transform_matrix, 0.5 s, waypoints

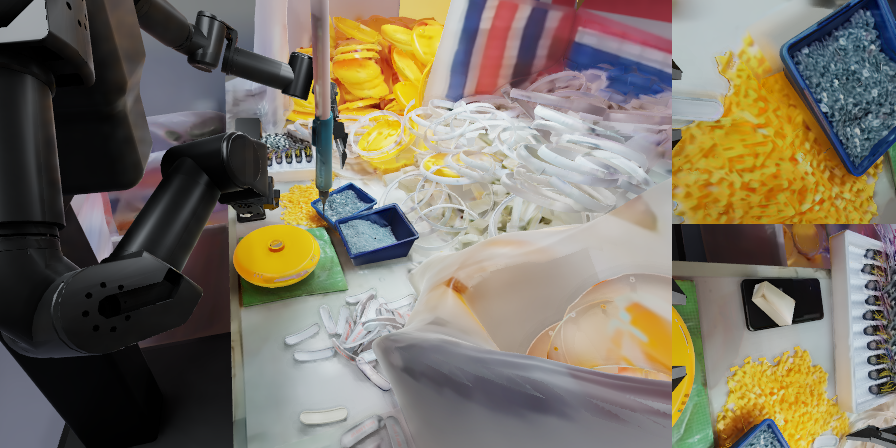R 225 12 148, 9 70 -71, 99 -15 -2, 39. L 457 301 64, 0 -43 -90, -96 24 -11, 32. Camera 226 -718 613, 18 79 -59, 97 -23 -1
right matrix: 0.116 0.989 0.091 0.225 0.698 -0.146 0.701 0.012 0.707 -0.018 -0.707 0.148; gripper: 0.039
left matrix: -0.263 -0.965 -0.001 0.457 -0.873 0.239 -0.425 0.301 0.411 -0.111 -0.905 0.064; gripper: 0.032

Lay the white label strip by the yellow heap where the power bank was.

right matrix: 0.053 0.997 0.055 0.229 0.692 -0.076 0.718 0.047 0.720 0.000 -0.694 0.148; gripper: 0.040
left matrix: -0.264 -0.964 -0.001 0.457 -0.873 0.240 -0.425 0.301 0.410 -0.111 -0.905 0.064
